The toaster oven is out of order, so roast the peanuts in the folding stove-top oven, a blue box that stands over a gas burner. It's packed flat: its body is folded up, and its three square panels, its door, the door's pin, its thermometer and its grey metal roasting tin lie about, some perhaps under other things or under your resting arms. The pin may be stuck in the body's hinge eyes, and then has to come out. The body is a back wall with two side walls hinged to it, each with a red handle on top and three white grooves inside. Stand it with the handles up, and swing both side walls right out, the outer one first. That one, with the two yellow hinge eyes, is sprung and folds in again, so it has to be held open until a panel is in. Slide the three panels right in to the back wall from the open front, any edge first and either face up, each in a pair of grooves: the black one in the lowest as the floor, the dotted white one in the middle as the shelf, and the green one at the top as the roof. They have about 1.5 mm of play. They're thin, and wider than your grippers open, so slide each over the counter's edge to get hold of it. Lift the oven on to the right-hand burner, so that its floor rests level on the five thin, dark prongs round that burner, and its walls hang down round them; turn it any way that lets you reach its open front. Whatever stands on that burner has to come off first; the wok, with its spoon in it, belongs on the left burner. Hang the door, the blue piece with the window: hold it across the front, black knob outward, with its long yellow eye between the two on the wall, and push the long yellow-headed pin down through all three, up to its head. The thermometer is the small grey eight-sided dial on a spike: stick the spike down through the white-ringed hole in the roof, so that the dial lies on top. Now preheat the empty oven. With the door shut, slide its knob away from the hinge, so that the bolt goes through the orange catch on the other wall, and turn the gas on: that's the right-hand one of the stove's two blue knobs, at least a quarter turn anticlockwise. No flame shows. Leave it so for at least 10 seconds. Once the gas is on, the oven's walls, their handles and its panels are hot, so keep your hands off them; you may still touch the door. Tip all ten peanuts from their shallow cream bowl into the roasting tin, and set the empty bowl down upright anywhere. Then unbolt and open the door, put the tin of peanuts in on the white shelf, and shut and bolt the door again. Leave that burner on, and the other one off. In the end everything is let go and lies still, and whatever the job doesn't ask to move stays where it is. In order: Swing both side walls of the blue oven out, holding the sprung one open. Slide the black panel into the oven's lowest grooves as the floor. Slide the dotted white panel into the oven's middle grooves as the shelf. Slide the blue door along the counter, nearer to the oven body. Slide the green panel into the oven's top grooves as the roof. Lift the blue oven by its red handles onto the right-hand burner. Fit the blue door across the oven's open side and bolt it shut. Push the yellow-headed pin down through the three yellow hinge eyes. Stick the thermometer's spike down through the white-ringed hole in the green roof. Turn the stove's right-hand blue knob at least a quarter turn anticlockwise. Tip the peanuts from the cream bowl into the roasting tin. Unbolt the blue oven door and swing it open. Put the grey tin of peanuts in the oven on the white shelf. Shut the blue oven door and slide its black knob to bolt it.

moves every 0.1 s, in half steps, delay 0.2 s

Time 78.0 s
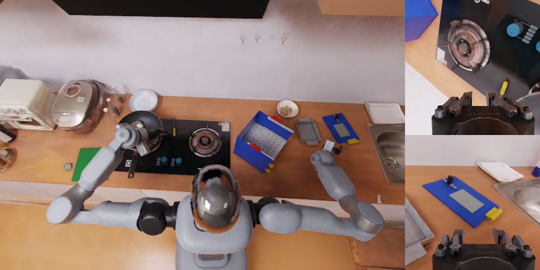C560 R698796397570551551569472433049e643717276 L440751392537579549420554474024e359713285

R542502514503520505500 L442498509493478502500
R546506513506524508500 L434498506491474504500
R541502516505520504500 L438498507491476502500
R541502516507520504500 L438498507493476502500
R541504518506522508500e488498557 L429500507491472502500
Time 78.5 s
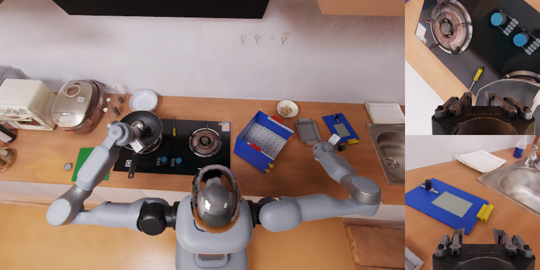C560 R708797400575553539555482418049e642706296 L424751393524583550426549453024e359713284

R541500518506522508500 L433498508494476500500
R541502518509522507500 L433498508494476500500
R543504516509522507500 L427500509493474502500
R541502516507522506500 L429500509493474502500
R541500516507522506500 L429502507494474500500
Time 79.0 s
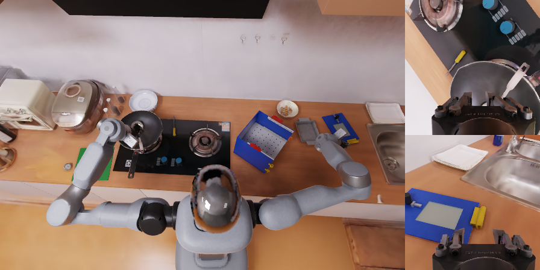C560 R717799403577558527537493408049e639705310 L406751394511587548439544434024e359713284

R541502518506522508500 L427502509494474500500
R543502518508522508500 L425504508494474500500
R528496512506512502500e493532519 L425506508494474498500
R513494504e504526495 L426508506494474498500
R501504496 L425510508496474499500
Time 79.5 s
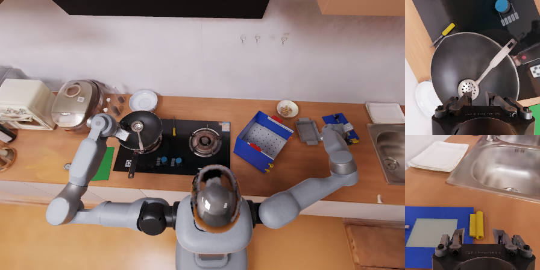C560 R726800408577561517521500402049e635709321 L388751396500590544456540420024e359713285

L455506504498486499500
L484504500
L496502499
L496502499
hold
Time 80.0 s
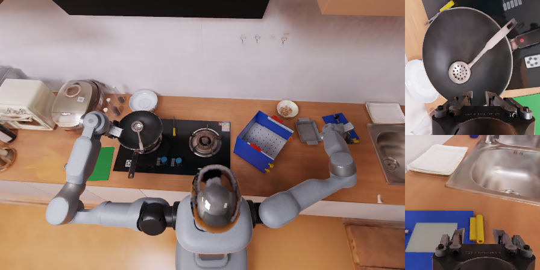C560 R726800407577561516521500402049e635711320 L379752397496590543465539415024e359713284

hold
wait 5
L472510505508494494500
L445518510516490488500
L431524508518488486500
L459510507512492493500
